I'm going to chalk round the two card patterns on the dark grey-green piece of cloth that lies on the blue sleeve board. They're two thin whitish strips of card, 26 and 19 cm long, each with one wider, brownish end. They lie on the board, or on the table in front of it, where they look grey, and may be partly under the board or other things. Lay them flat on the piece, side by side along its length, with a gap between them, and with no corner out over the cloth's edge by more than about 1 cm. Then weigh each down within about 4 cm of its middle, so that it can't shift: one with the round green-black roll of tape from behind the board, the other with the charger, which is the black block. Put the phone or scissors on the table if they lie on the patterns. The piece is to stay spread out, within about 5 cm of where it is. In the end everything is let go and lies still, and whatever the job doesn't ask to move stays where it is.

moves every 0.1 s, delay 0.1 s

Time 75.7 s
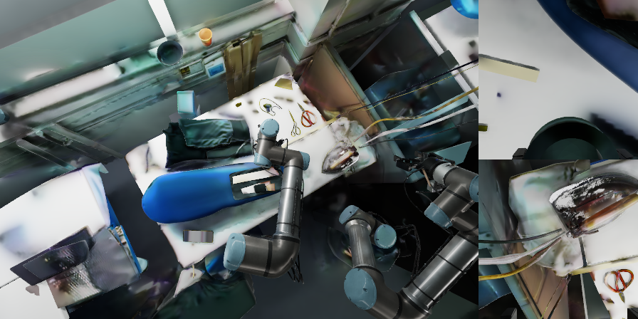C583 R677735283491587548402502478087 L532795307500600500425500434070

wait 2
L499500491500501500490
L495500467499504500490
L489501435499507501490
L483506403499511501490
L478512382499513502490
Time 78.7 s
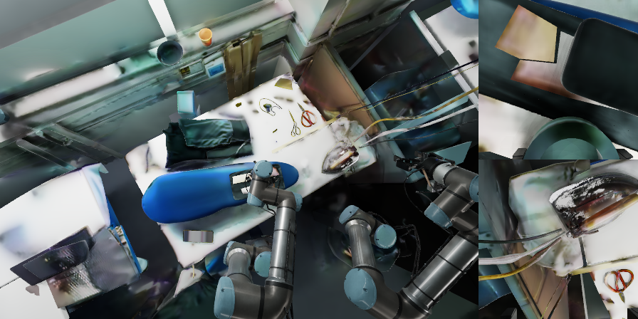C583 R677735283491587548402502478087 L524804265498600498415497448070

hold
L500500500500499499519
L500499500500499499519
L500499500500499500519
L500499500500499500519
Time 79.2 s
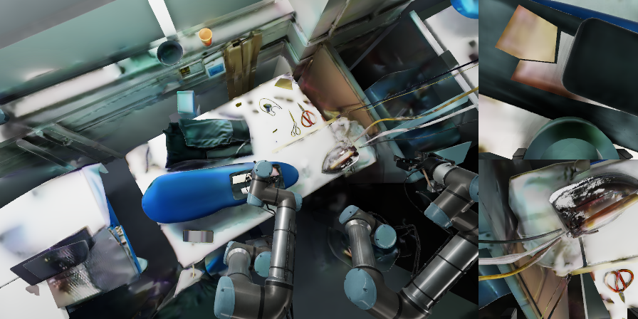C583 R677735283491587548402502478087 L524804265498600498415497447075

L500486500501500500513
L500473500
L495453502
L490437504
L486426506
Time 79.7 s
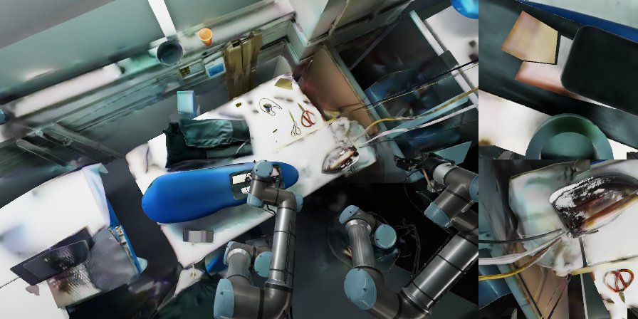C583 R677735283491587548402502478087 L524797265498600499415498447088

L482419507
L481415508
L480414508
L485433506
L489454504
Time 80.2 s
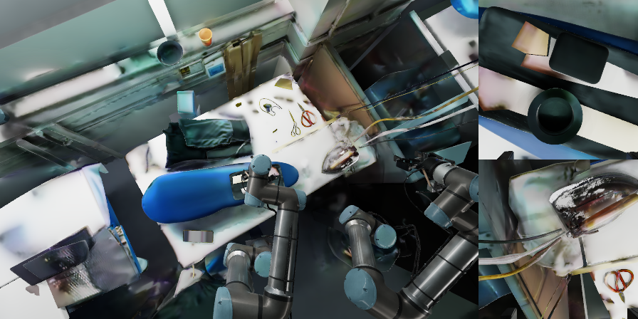C583 R677735283491587548402502478087 L519773267498600499415498447088

L493473502
L496486501
L498493500
L499497500
hold
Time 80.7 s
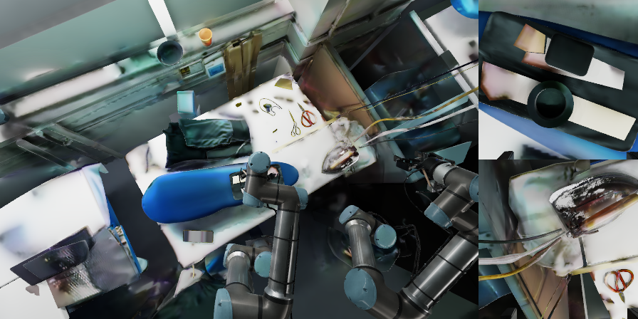C583 R677735283491587548402502478087 L517767268498600499415498447088

hold
hold
hold
hold
hold
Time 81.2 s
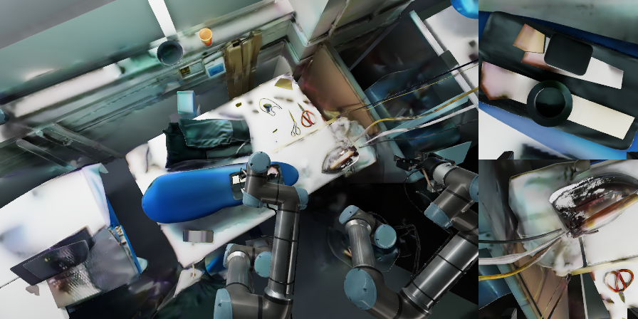C583 R677735283491587548402502478087 L517766268498600499415498447088

hold
hold
hold
hold
hold
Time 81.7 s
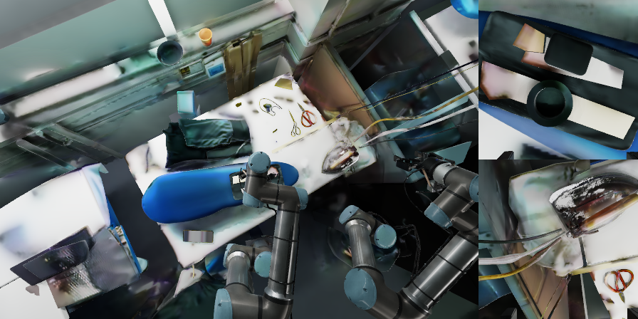C583 R677735283491587548402502478087 L517767268498600499415498447088

hold
hold
hold
hold
hold
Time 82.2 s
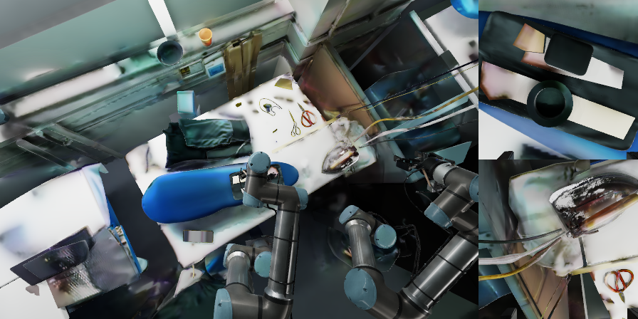C583 R677735283491587548402502478087 L517767268498600499415498447088

done
